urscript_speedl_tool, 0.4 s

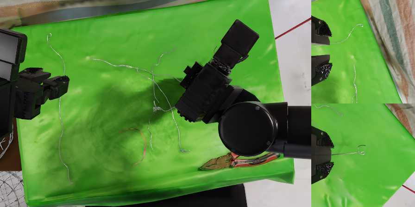R 116 705 104, 18 95 25, 81 0 -59, 0. L -232 646 95, 13 91 39, 95 -1 -30, 19. Camera 773, -1 100 6, 100 1 0

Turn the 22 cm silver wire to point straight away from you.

speedl(in_tool([0.002, 0.000, -0.001, 0.00, 0.01, -0.01]), a=5) # right
rq_move(255) # right
speedl(in_tool([0.008, 0.006, -0.019, -0.02, 0.01, 0.07]), a=5) # left
rq_move(193) # left
